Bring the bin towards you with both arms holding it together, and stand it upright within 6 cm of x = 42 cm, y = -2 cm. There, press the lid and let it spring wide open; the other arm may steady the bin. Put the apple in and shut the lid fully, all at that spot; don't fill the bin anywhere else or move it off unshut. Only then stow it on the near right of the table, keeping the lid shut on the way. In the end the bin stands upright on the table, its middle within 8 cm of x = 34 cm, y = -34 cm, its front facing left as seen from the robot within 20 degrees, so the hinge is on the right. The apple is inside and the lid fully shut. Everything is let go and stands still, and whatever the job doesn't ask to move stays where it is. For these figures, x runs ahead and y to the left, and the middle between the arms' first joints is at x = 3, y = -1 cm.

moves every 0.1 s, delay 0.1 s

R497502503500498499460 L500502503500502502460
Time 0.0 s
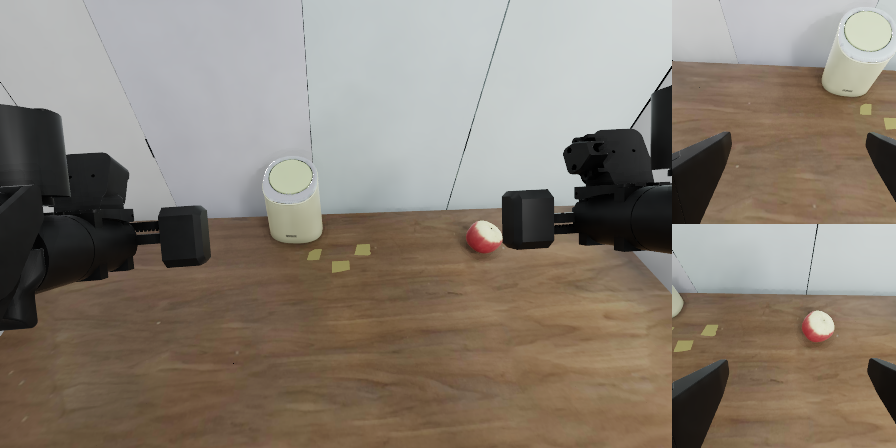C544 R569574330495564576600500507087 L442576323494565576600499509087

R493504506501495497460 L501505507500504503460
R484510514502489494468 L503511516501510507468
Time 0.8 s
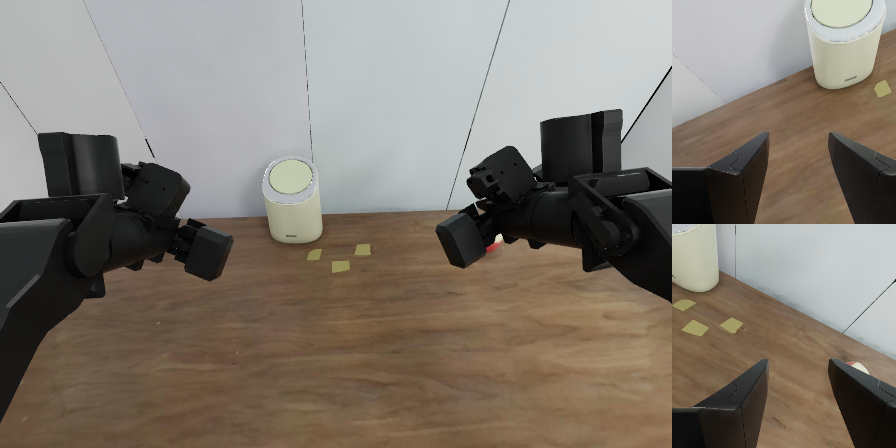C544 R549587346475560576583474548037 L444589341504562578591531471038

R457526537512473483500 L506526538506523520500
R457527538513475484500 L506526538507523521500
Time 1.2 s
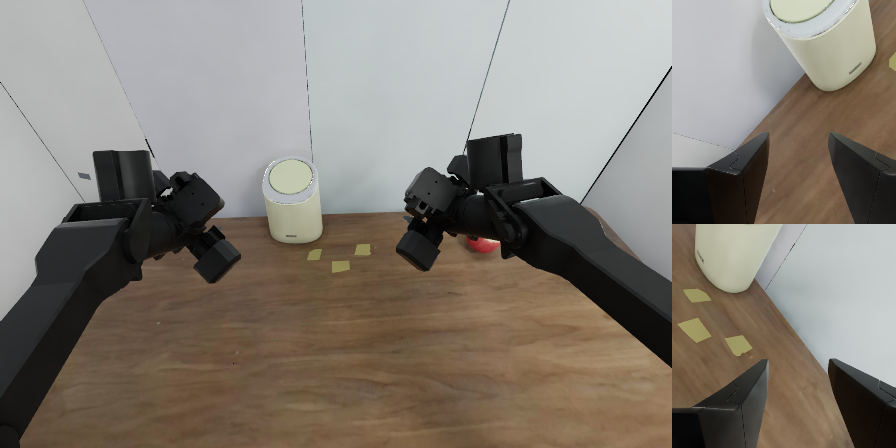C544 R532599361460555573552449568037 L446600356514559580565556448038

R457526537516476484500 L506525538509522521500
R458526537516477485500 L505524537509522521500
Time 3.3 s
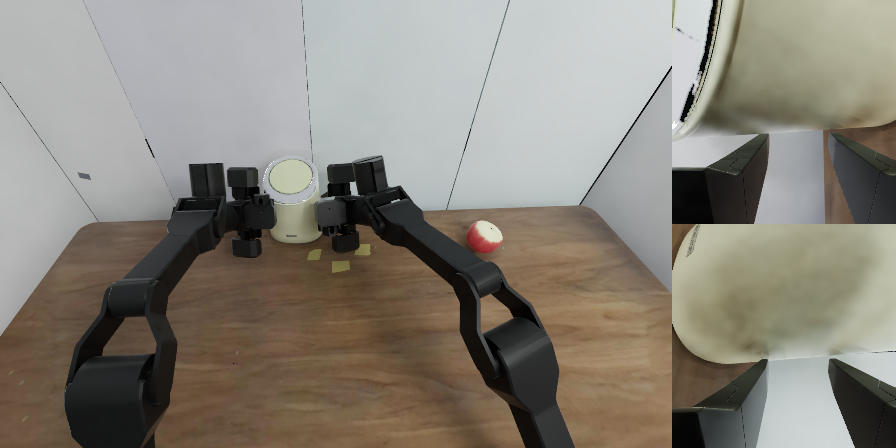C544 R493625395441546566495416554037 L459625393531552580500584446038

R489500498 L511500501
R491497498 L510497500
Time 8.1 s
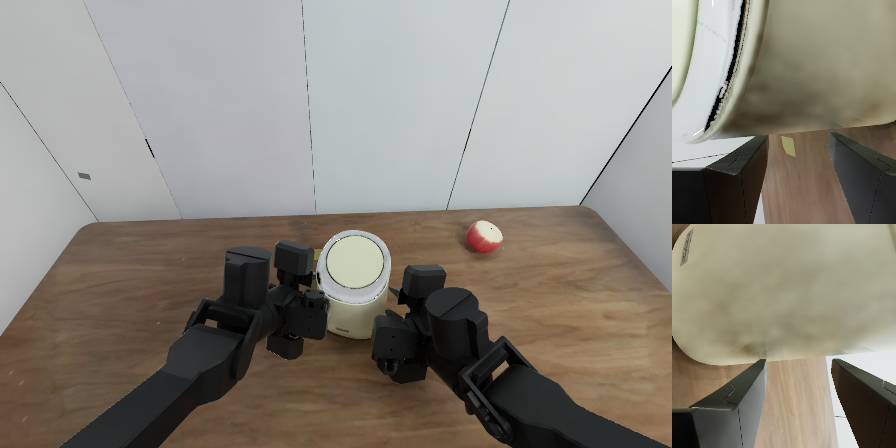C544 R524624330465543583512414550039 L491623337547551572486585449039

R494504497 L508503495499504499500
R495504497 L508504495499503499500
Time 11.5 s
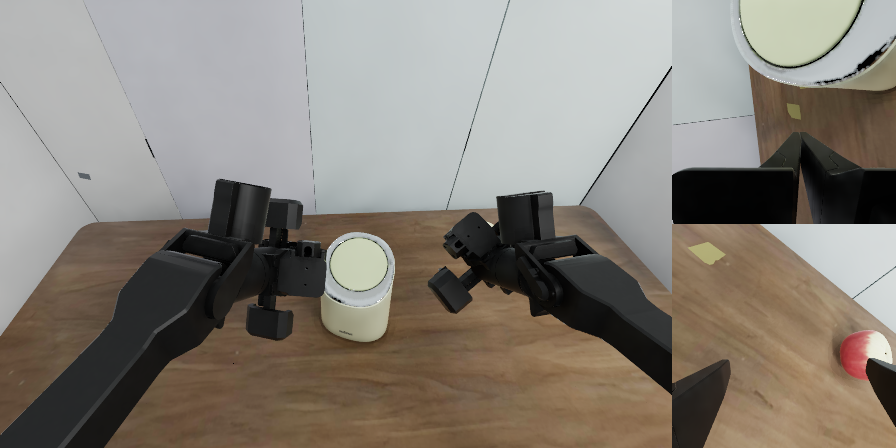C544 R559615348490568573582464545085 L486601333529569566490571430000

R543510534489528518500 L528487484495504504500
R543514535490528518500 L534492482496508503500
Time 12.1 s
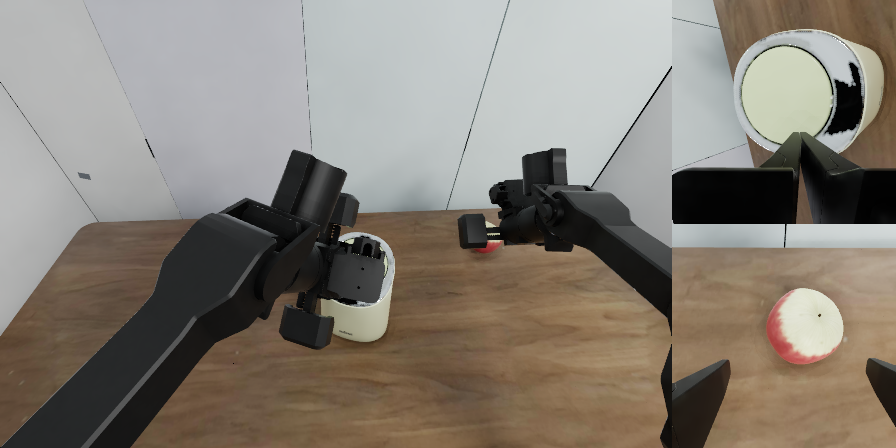C544 R582622367503579561600498498085 L503596325532576557478564426000

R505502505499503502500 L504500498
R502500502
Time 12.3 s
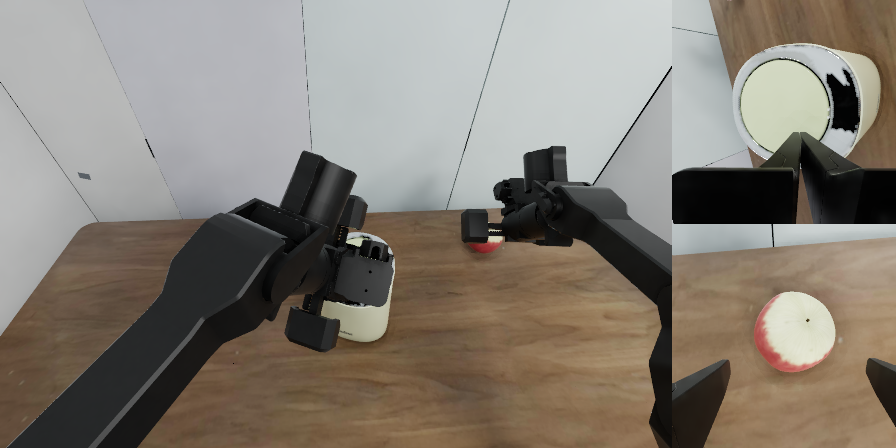C544 R583624369504580559600500494085 L504596324532576556476564427000

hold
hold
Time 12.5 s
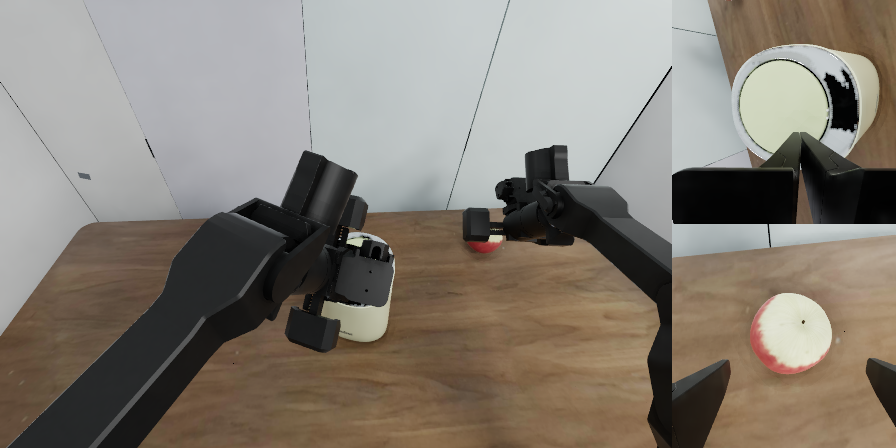C544 R584624369504581559600501493085 L504596324532577556476563426000

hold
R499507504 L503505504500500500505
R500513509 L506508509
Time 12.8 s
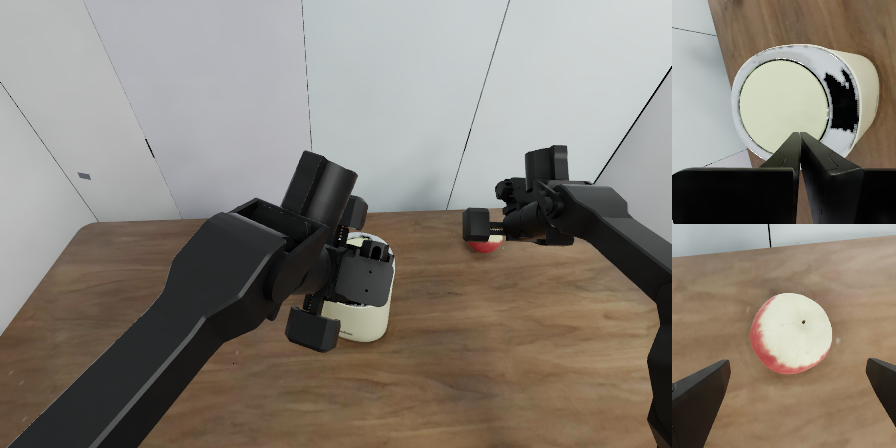C544 R584624369504581559600501493085 L505596324532577556476563426000

R501520514 L511516514
R501523517 L514520517
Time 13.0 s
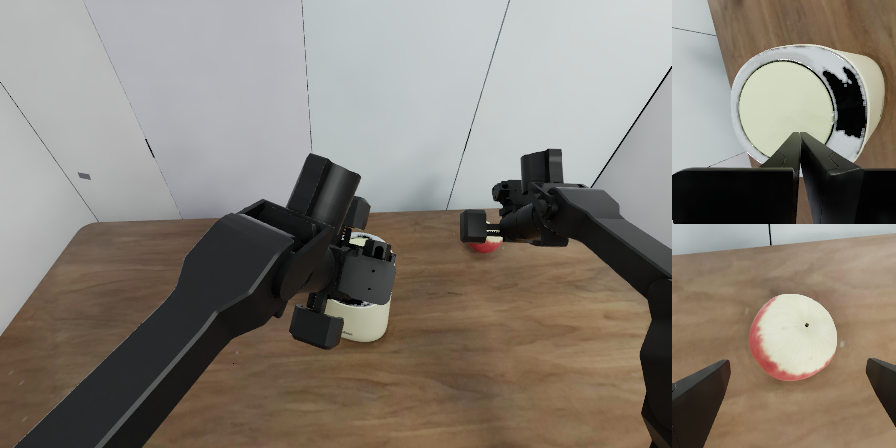C544 R584627371503581559600501493085 L506598326532577556476563426000

R501521517 L509519512
R501518516 L504516506501501500500
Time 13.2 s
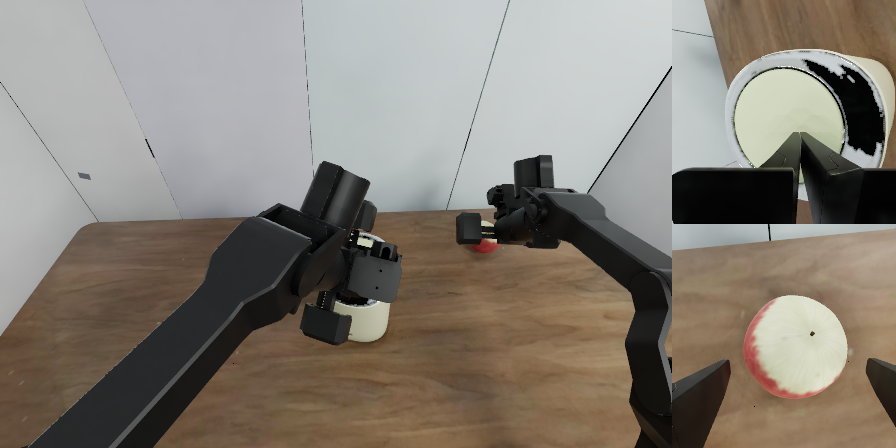C544 R584632374503581559600501493085 L509603329533577555476563426000

R501515513 L501512501
R501513511 L501510500
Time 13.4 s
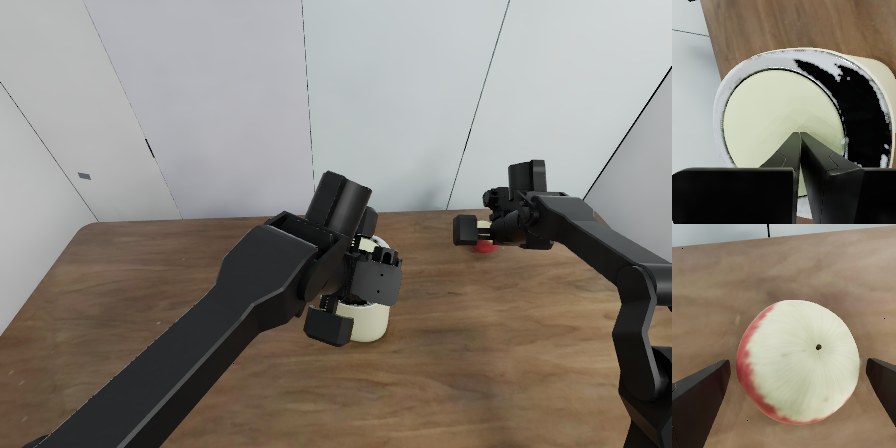C544 R584636377503581559600501493085 L509606330533576556476564427000

R500507507501500500495 L500500498
R500502502501500500495 L499492496
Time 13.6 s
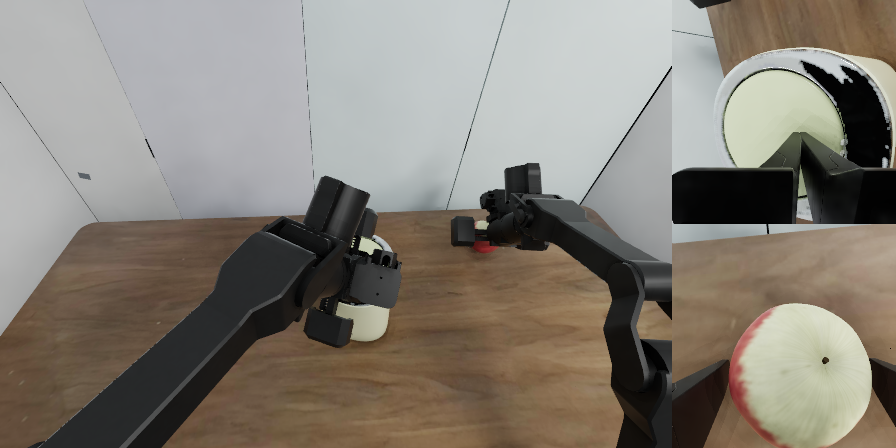C544 R584638379503581559600501493084 L509606330534575557477565428000

R500499500500500500490 L492482489
R500500500500500500490 L487475481
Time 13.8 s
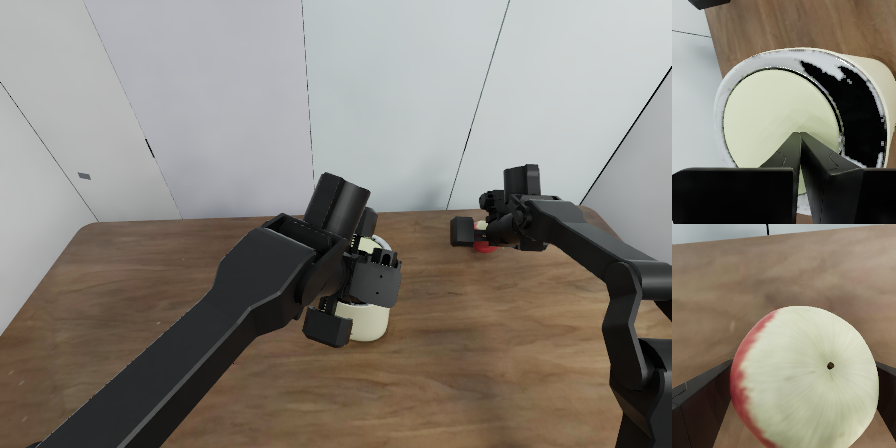C544 R584639379503580559600501493077 L508604329533576556476564427000

R500499501500500500495 L475474478500497500500
R500500500500500500490 L467475478501495499500
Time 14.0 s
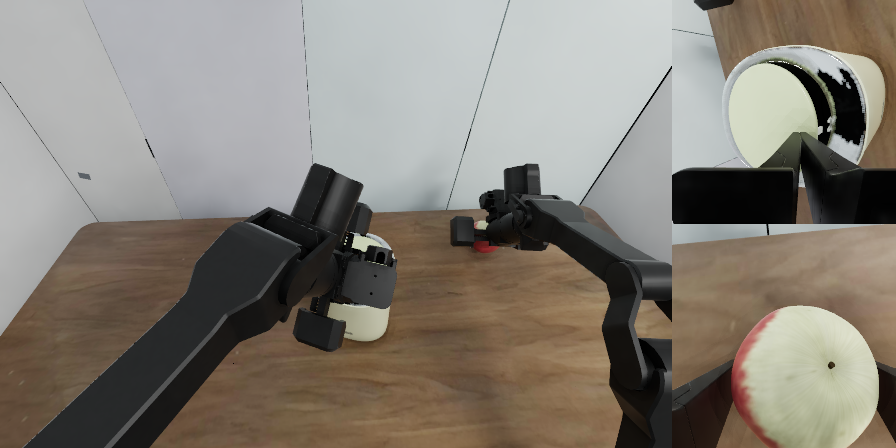C544 R584638379503580559600501493073 L505599325532576556476564427000

R499494499500500500495 L457481496504490498500
R498489498500500500495 L451485514507486497500
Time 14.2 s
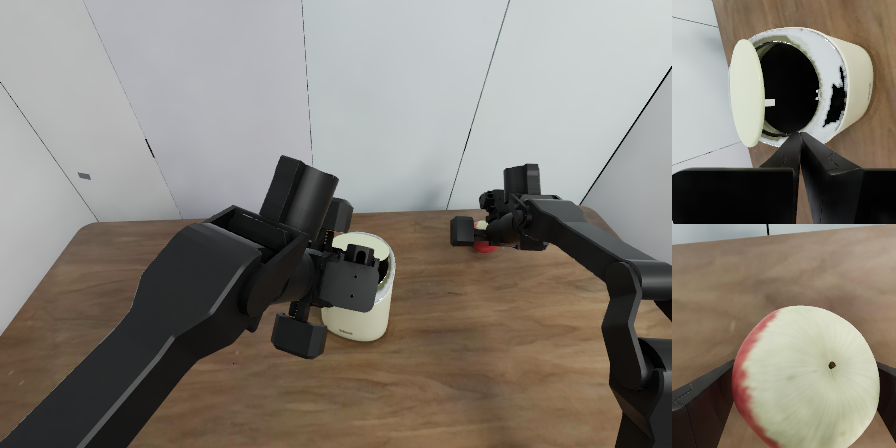C544 R584638379503581559600501493072 L498594322530575558480565427000

R496477497500500500490 L444486526508482497500
R493466496501500500495 L441485529509481496500
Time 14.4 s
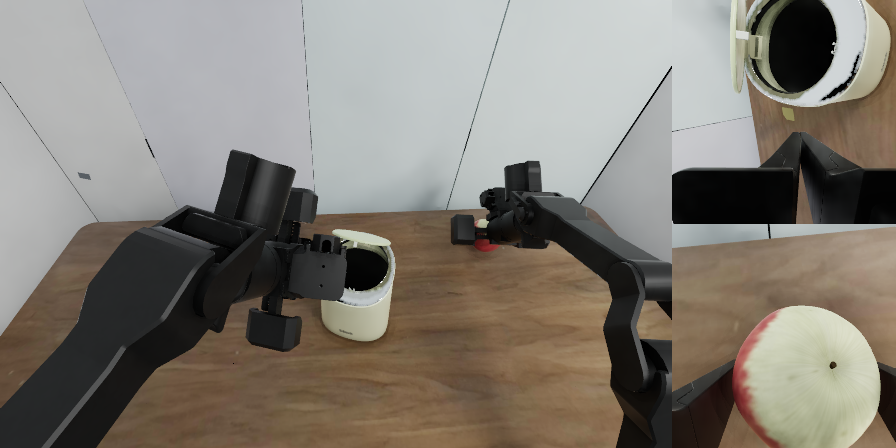C544 R584636379503581559600501494071 L487591325525572565490569428000

R492461495501500500495 L446487527509483497500
R493462495500501500495 L452489524508486498500
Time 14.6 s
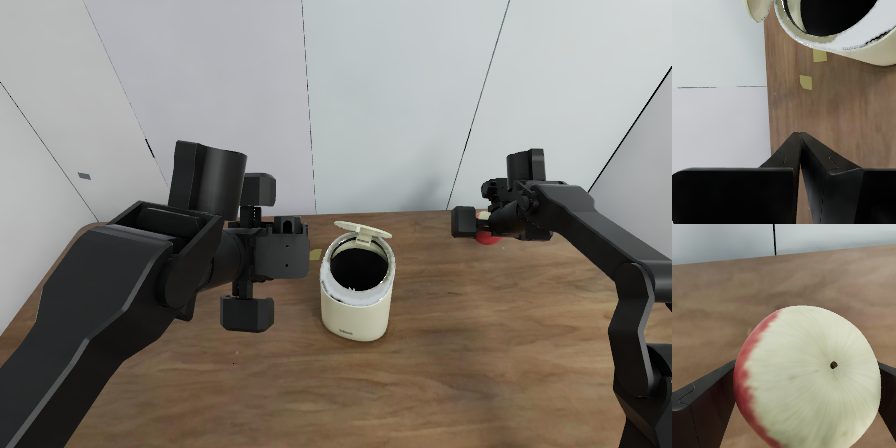C544 R582629378503580559600501494070 L475589331518567572500573432000

R495472497500501500505 L468492517505491499500
R496482498 L479494511503494500500
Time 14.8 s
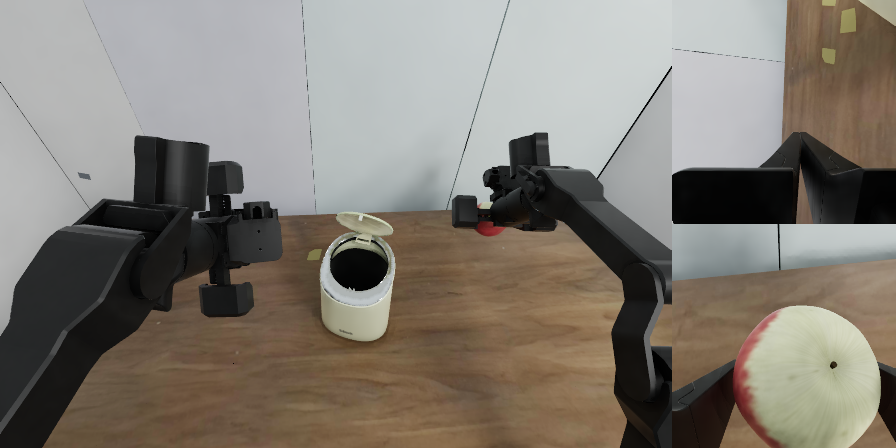C544 R581621377503580559600501494070 L466587335511563577508577436000

R499493499 L492497504502497500500
R500498500 L498498501
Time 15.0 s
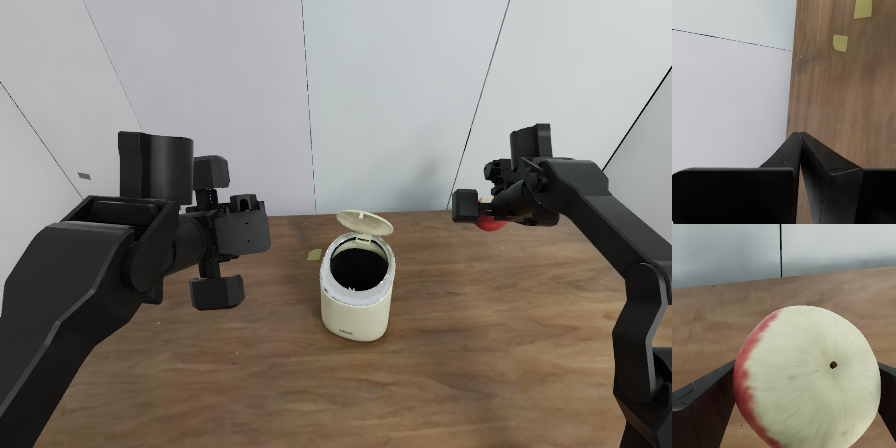C544 R580619377503580560600501494070 L463586337509562578510578438000

hold
hold
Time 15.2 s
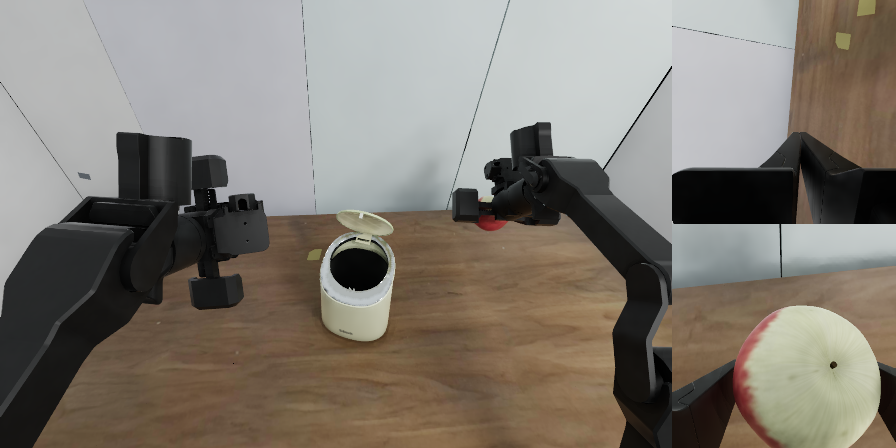C544 R580618377503580560600501493070 L463586337509561579510578438000

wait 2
R496497495
R493495490500499499500
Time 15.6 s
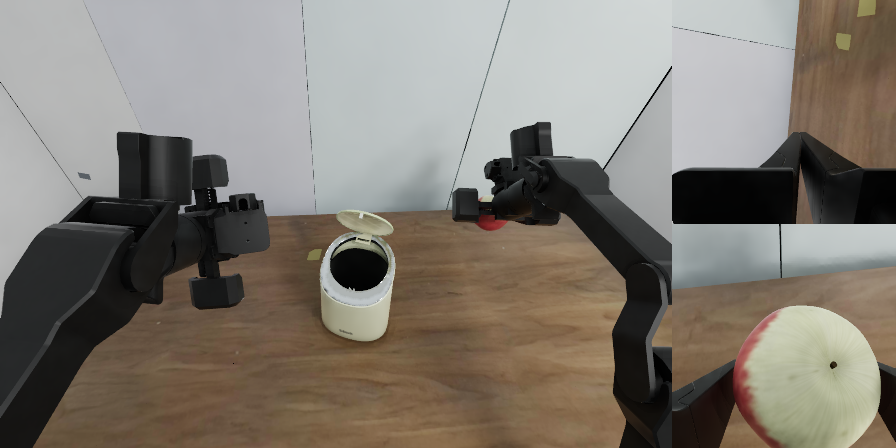C544 R580618377504580560600501493070 L463586337509561579510578438000

R483491478499498499500
R475487469498498498500
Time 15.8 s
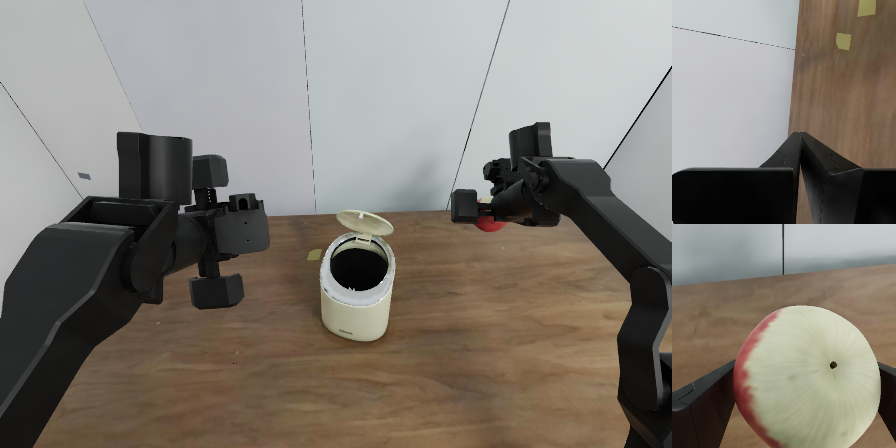C544 R578617374504580559600500494070 L463586337509561579510578438000

R468483460498497497500
R464481455499496497500
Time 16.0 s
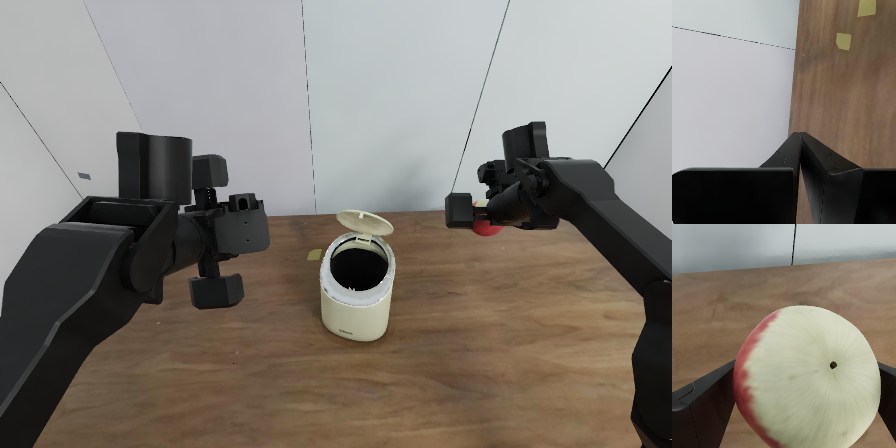C544 R572614367504581559600498496070 L463586337509561579510578438000

R463480452499494497500
R463479452499493496500
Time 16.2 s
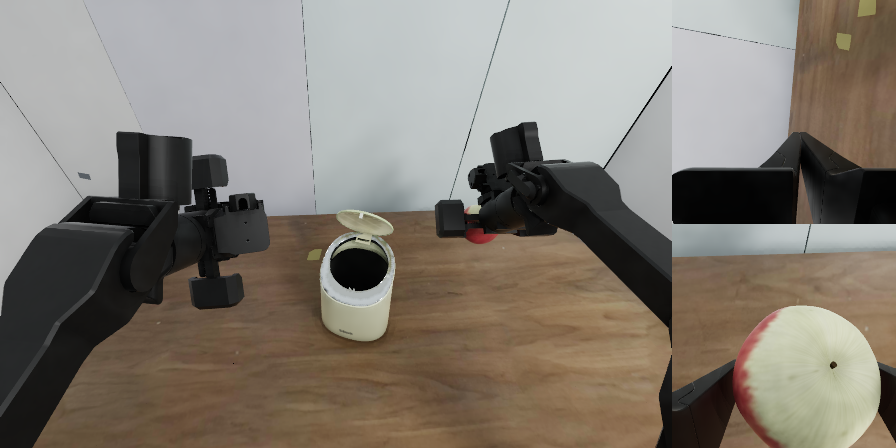C544 R565609358504581558600496499070 L463586337509561579510578438000

R463480452499492496500
R463480452500492496500
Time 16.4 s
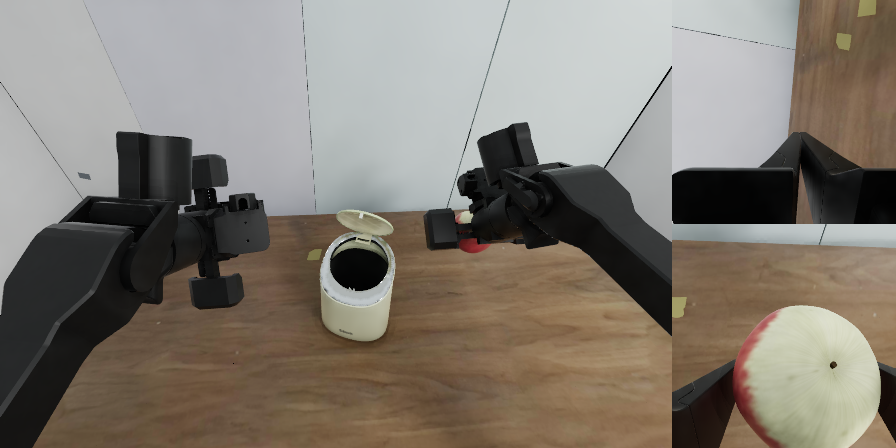C544 R558605349503581558600493505070 L463586337509561579510578438000

R461481453500490496500
R460481455500489496500
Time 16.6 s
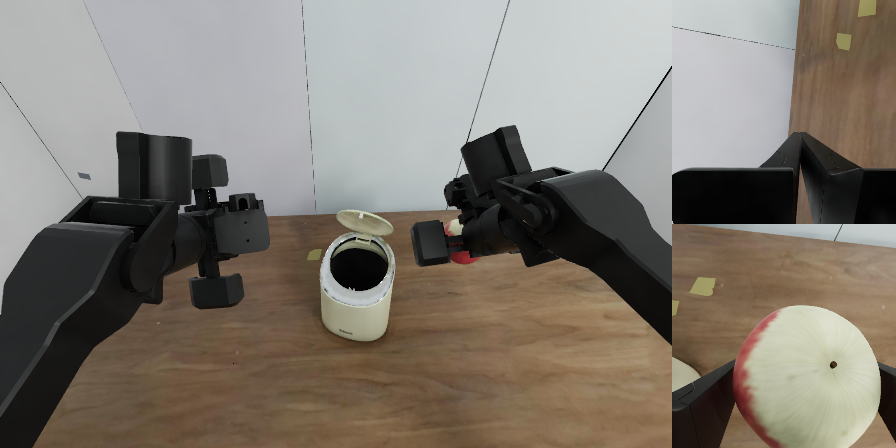C544 R550600339502581559599490511070 L463586337509561579510578438000

R455485464500489497500
R451487473501490498500
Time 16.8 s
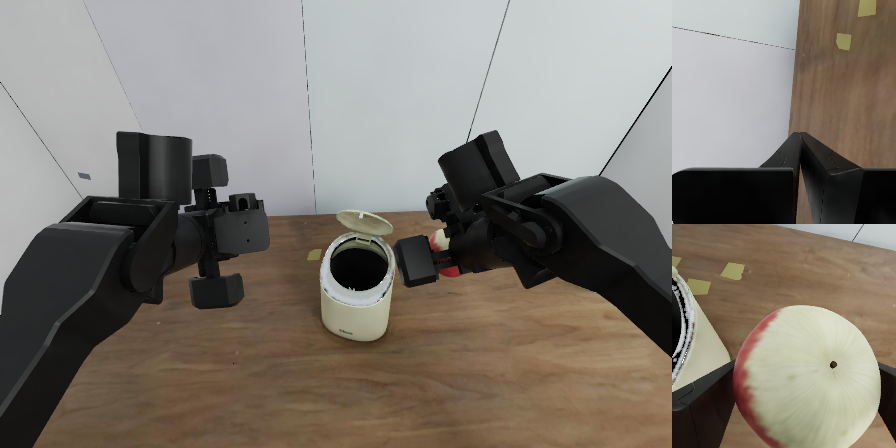C544 R542597330499581559597487519070 L463586337509561579510578438000

R447491486501493499500
R446496495500495499500
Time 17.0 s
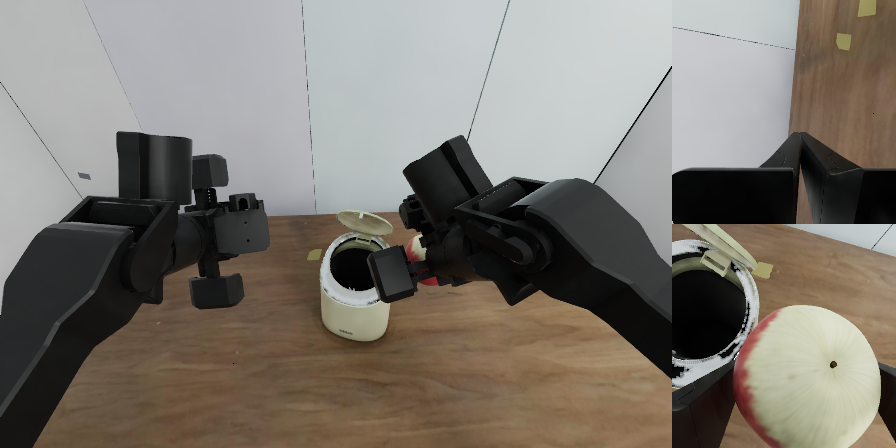C544 R531594326496580559596486525070 L463586337509561579510578438000

R451500504
R455502509
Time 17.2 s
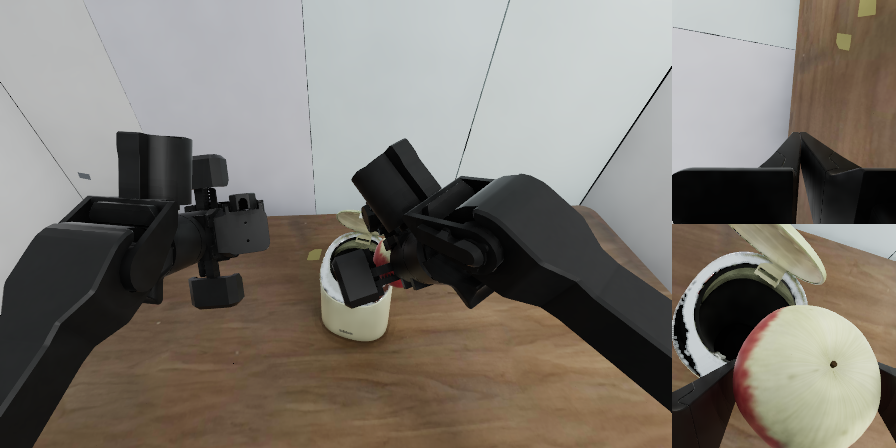C544 R520594325495580559595485528070 L463586337509561579510578438000

R468502509
R480501506
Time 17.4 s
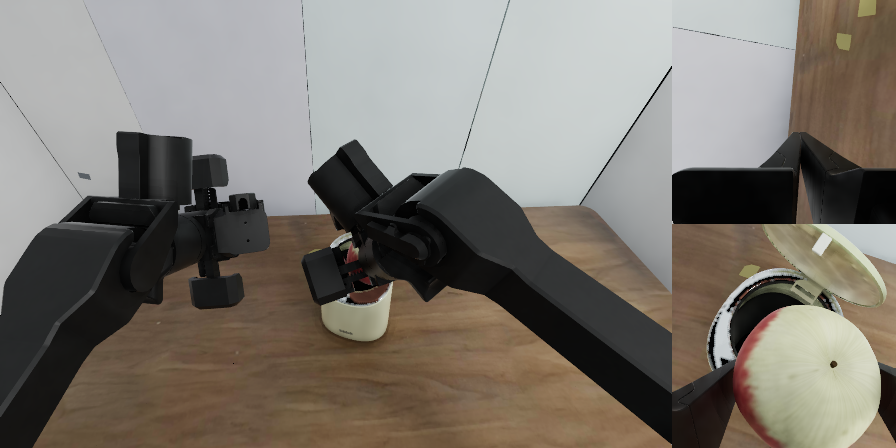C544 R512594327495580559595485529070 L463586337509561579510578438000

R492500503
R498500501
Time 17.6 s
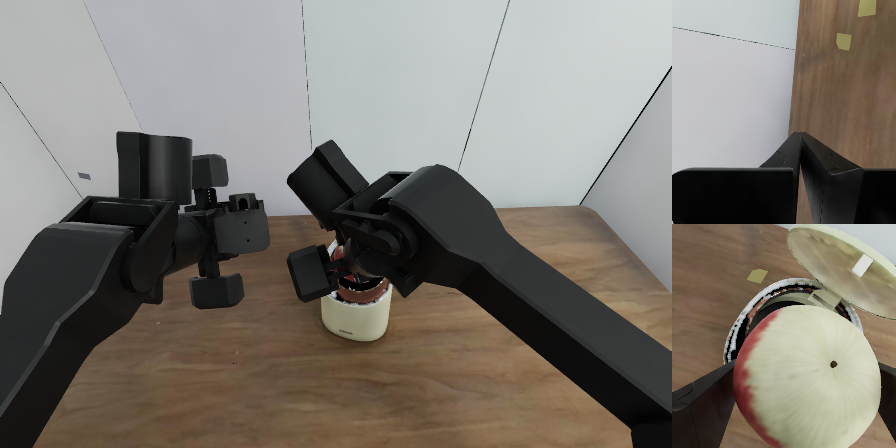C544 R509594328495580559595485529070 L463586337509561579510578438000

hold
hold
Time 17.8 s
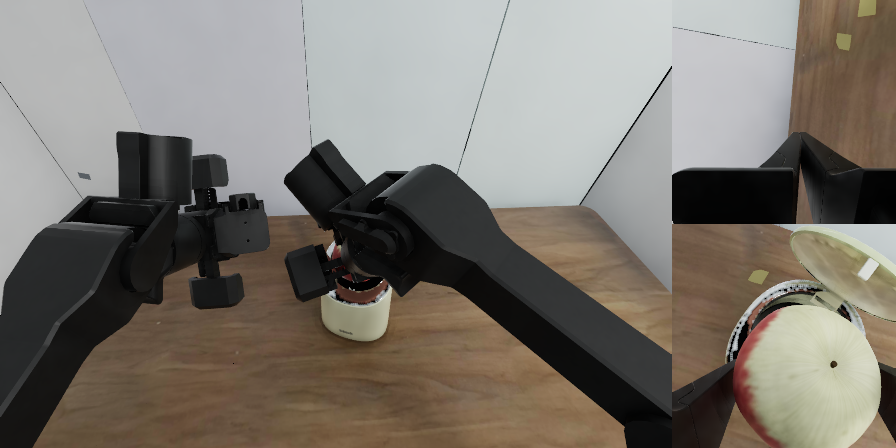C544 R508594328495580559595485529070 L463586337509561579510578438000

hold
R500504503500501500500
R500508507
R501513511500502500500
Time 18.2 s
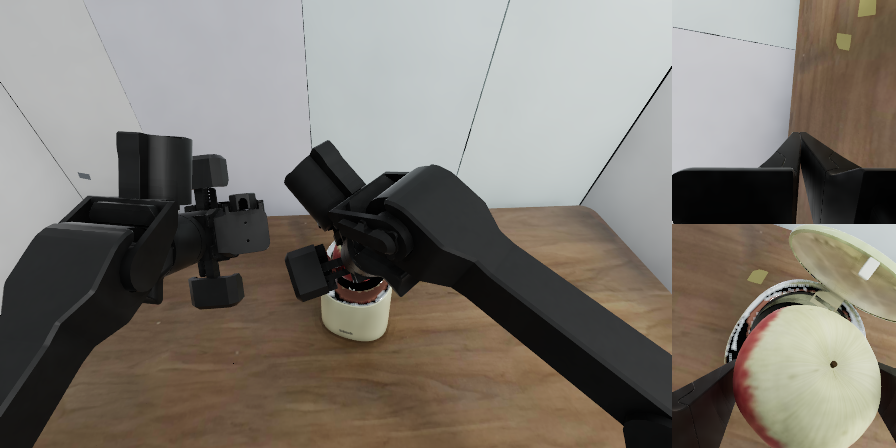C544 R508595329495580559595485528070 L463586337509561579510578438000

R501516513
R501515511
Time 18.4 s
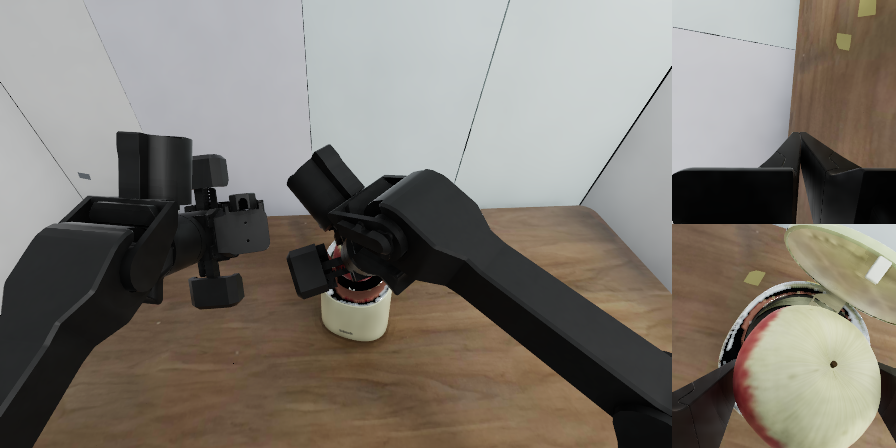C544 R509598331496580560595485526070 L463586337509561579510578438000

R501513508
R501511505
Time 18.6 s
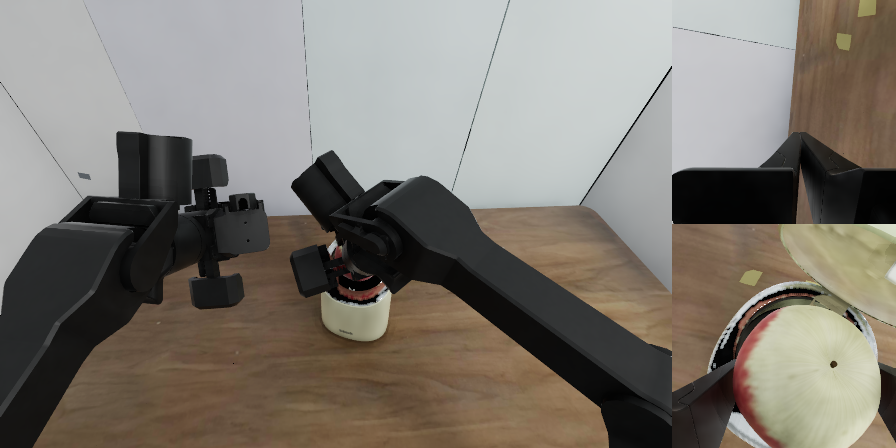C544 R509601333497580559595485526070 L463586337509561579510578438000

R501510504
R500505502
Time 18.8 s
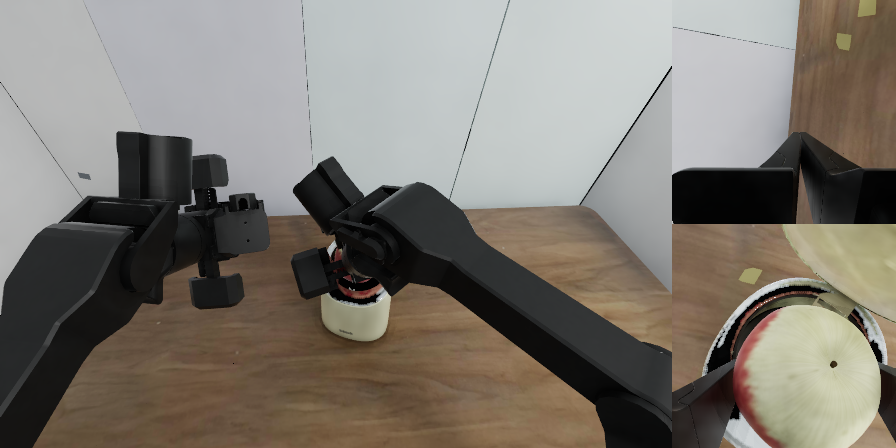C544 R509603334497580559595485526070 L463586337509561579510578438000

hold
R500500500500500501516
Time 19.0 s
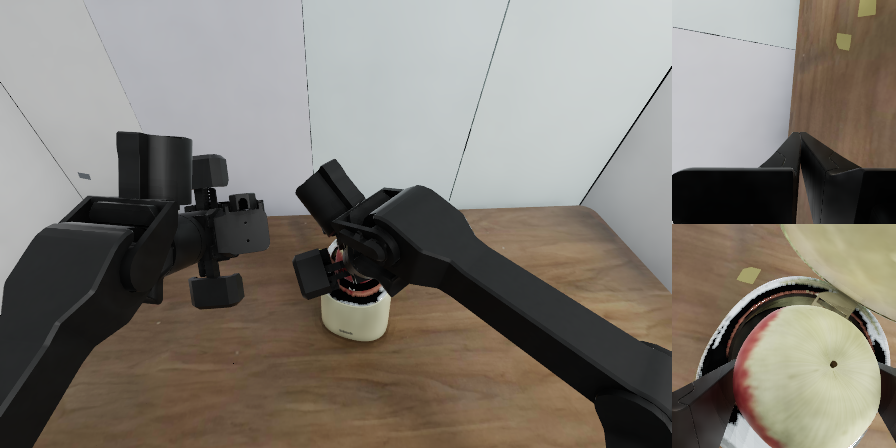C544 R509604334497580559595485526070 L463586337509561579510578438000

R500500500500500501516
R500500500500500500511
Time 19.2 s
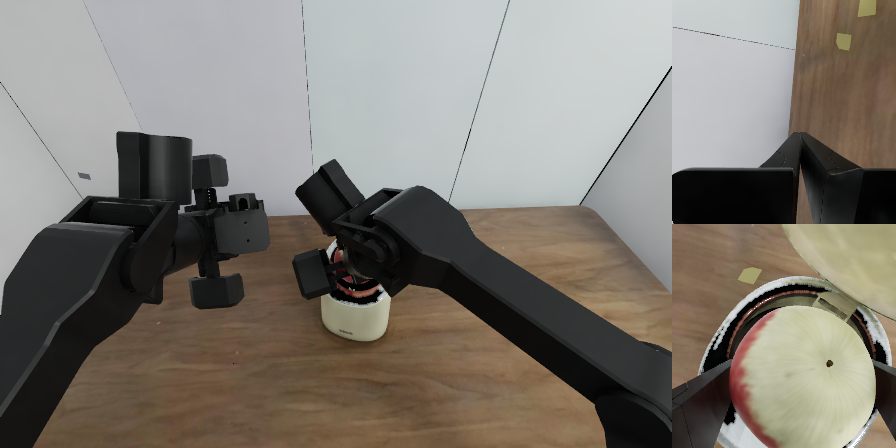C544 R509604334496580559595485526082 L463586337509561579510578438000

hold
hold
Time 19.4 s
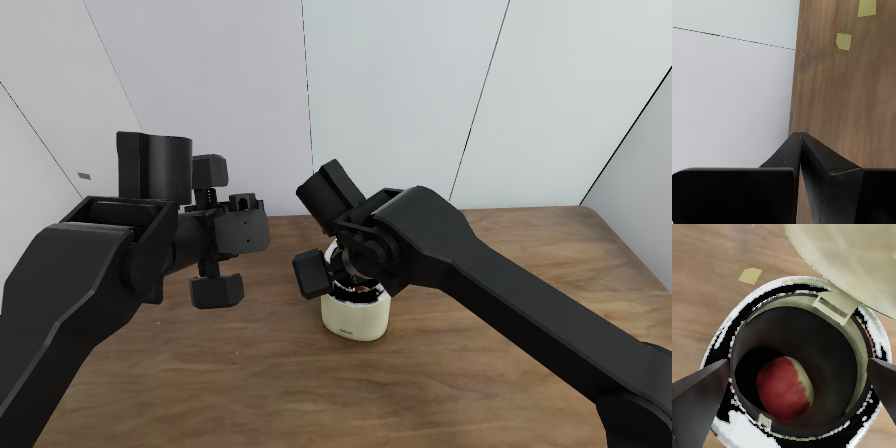C544 R509604334496580559595485526086 L463586337509561579510578438000

hold
hold
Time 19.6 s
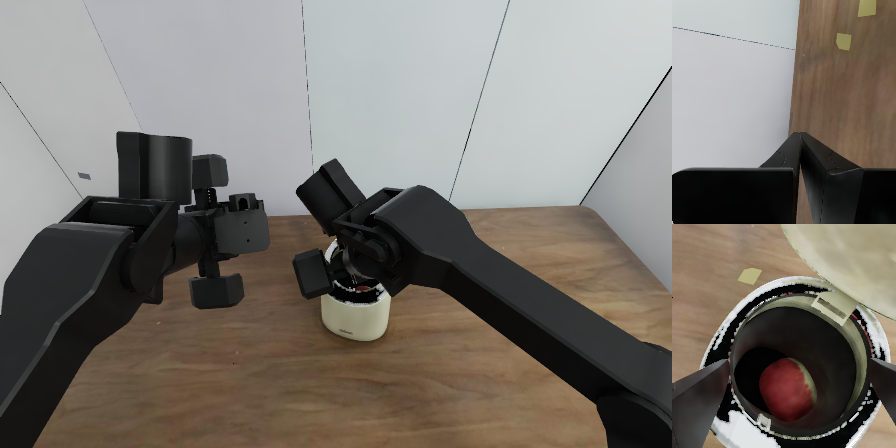C544 R509604334496580559595485526086 L463586337509561579510578438000

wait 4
R500494495 L505499503500502500500
R499488491 L512496504500503500500
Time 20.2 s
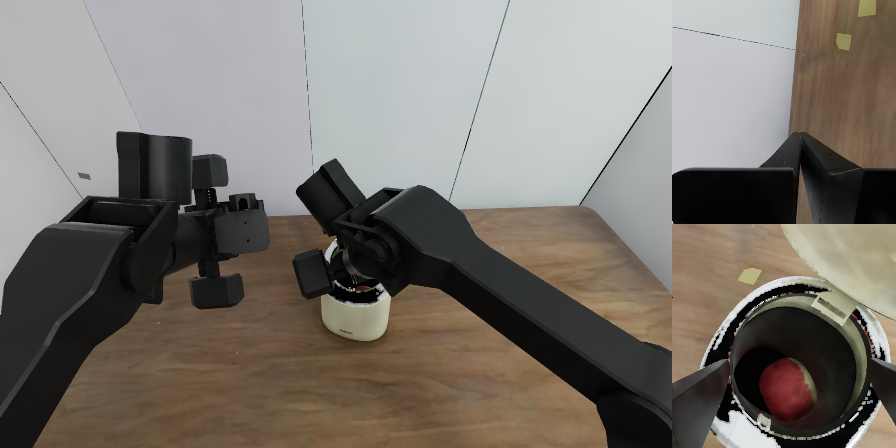C544 R509604334496580559595485526086 L463585337509561579510578438000

R505485489500502503500 L527492510501507500500
R512483488499505507500 L538489514502509499500
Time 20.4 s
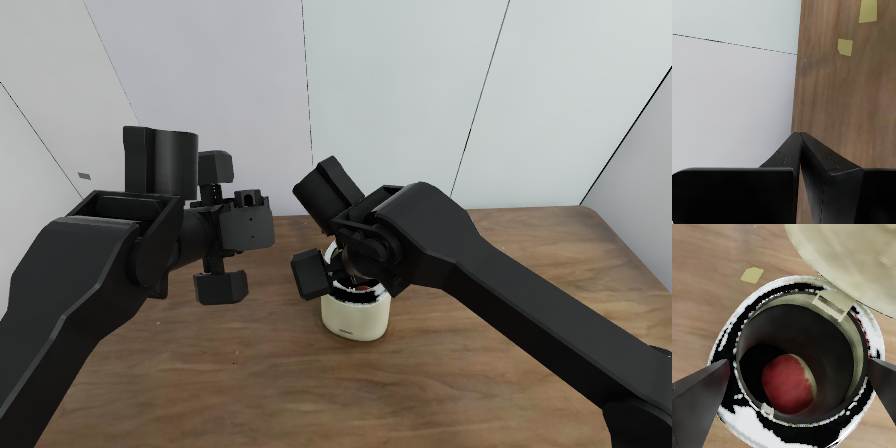C544 R509601332496580559595486526086 L466584339511561579508578438000

R525493493498512515500 L550484518503512499500
R535502498497518521500 L557482520503512499500
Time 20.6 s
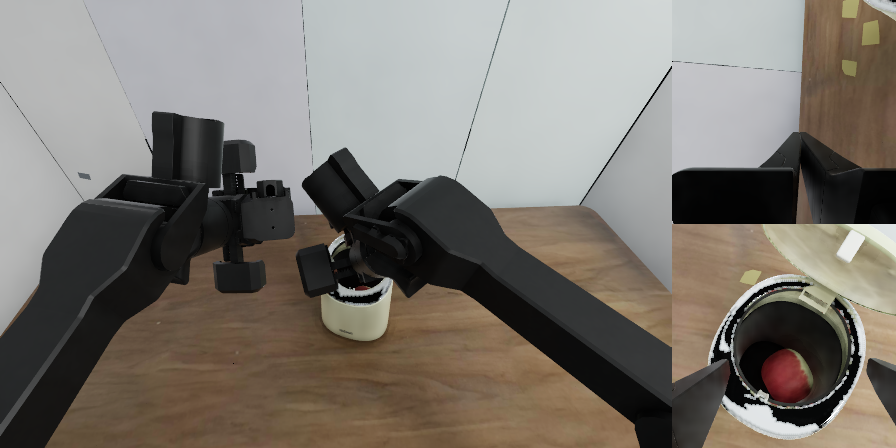C544 R512598330494580559597492521086 L474582342517559579504579439000

R542507501497522526500 L560482521503512499500
R544507501497523527500 L560484520502511499500
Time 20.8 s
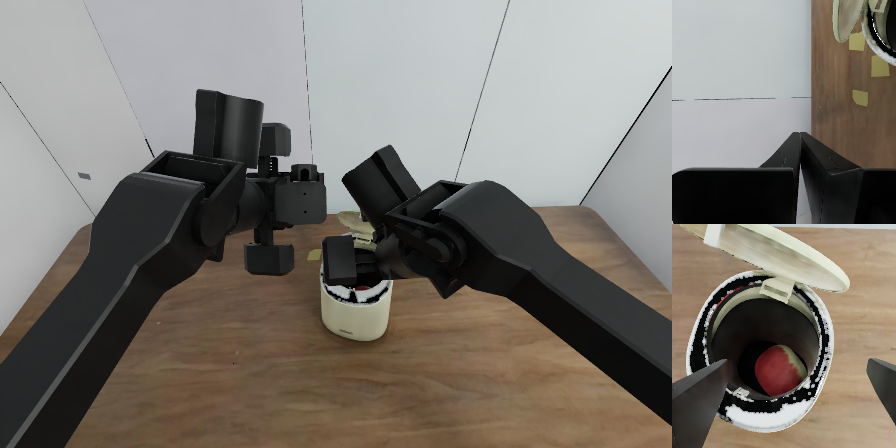C544 R520599330490580559599508507086 L487578346524557578499581441000

R544507501498524527500 L557491512502511499500
R545507501498524527500 L554499505501511500500
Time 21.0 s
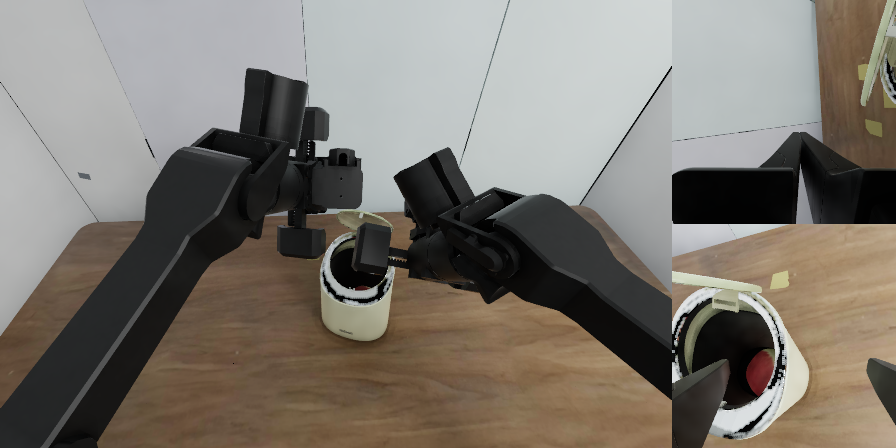C544 R529600331485579559596526490086 L499576350531556577495582443000

R542509502499524527500 L543508496500509500500
R538509503500523528500 L533512490500508500500
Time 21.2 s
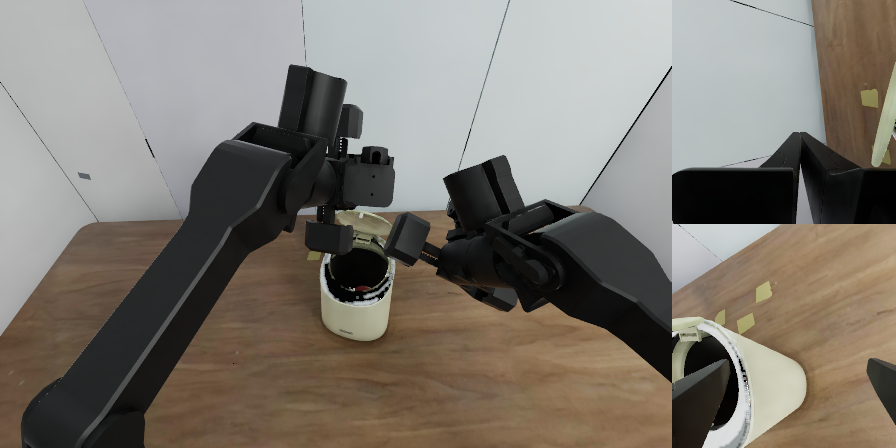C544 R538601331481576562586543473086 L509576351536556575491582443000

R524516505500520530500 L514518481498505501500
R513522507500516532500 L500519475497503502500
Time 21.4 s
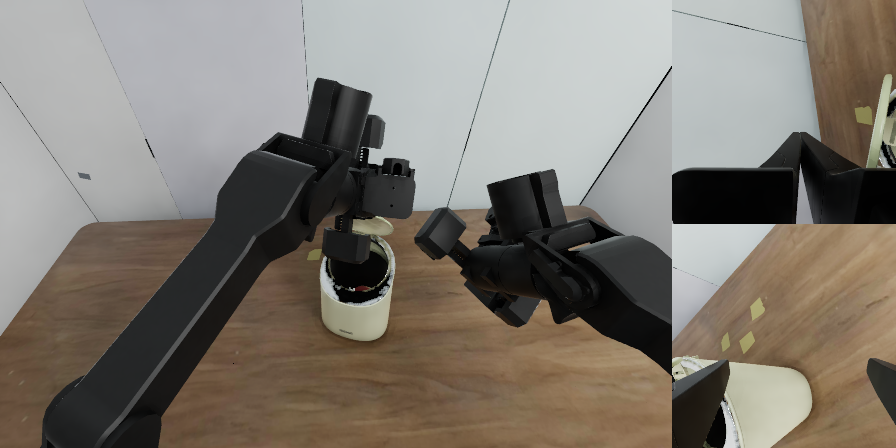C544 R546604332477572565571558460086 L515579348540556573488582443000

R489532512498509533495 L491522473495501503500
R472539515497504534495 L489524475494501504500
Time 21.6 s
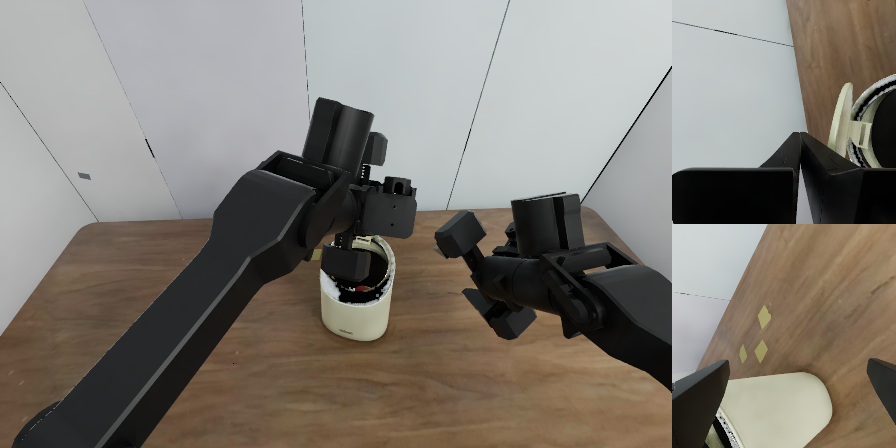C544 R547609334468566568551572453085 L514583343540558571486580442000

R465538514497500530490 L490528477492501505500
R468534512496498525490 L490530479491501506500
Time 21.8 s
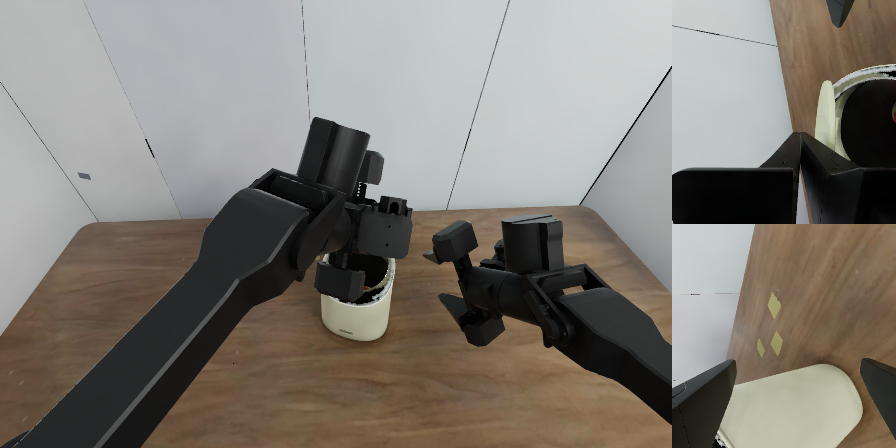C544 R540617336456559567532581450077 L512587338539562568484577438000

R477521509497498516495 L493531486491500506500
R486514506498499510490 L496531491491500505500
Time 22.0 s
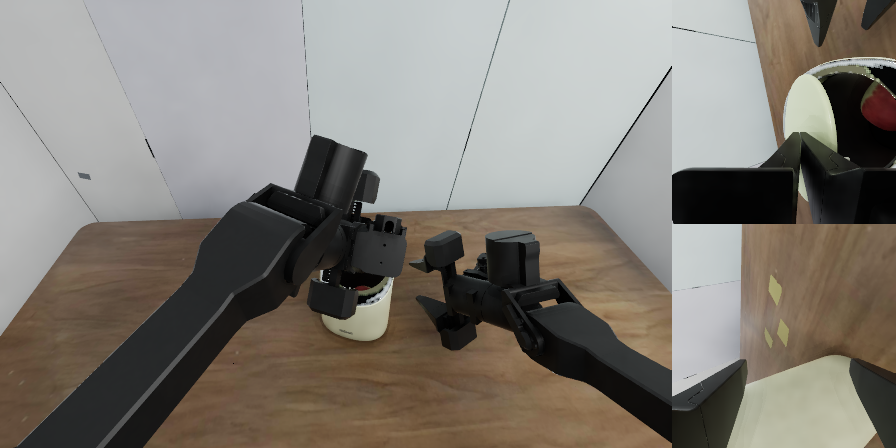C544 R534623339446553565520583448067 L510593333537568563481572434000

R494506503499499505490 L498529495493500504500
R499503500499500502490 L499528498494500504500
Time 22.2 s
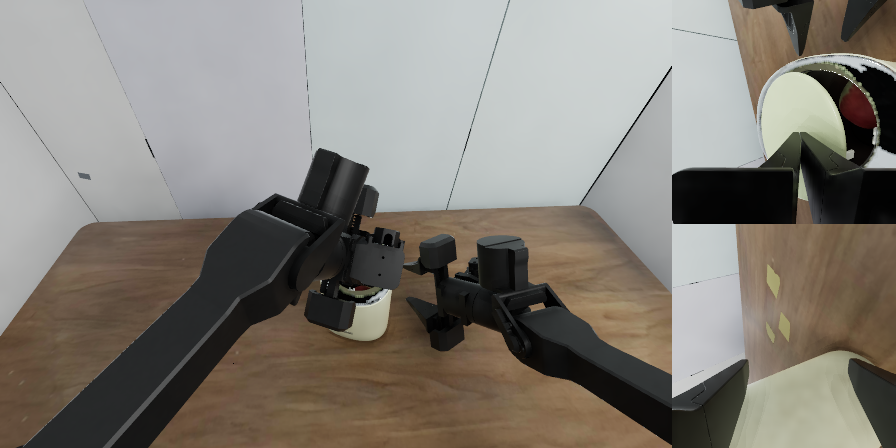C544 R532625340443551565515584447055 L509598332535572560478568430000

R500500500500500500490 L499521499496500503500
R500500500500500500490 L500517500
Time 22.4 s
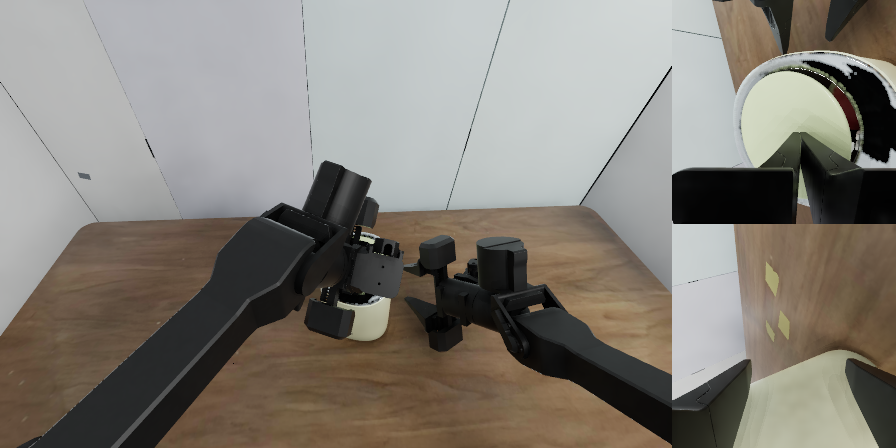C544 R532626340443551564515584447048 L509603331534575557477565428000

L500513500
R501501500500500500495 L500512500
